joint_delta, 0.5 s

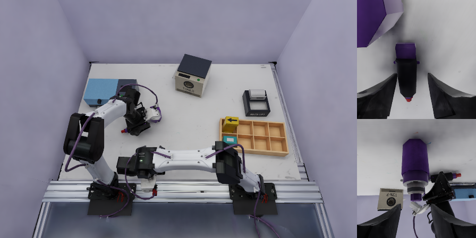R joints 86 125 111 -74 31 -95, 144 122 136, 49 2 -87, 0 100 2, 58. L joints -13 98 60 -42 11 56, 295 224 23, 9 -23 -97, -94 -33 -1, 58. Camera -150 10 957, 47 1 -88, 0 -100 -1

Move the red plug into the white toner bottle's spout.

R500500500500500500499 L521456557400527517501
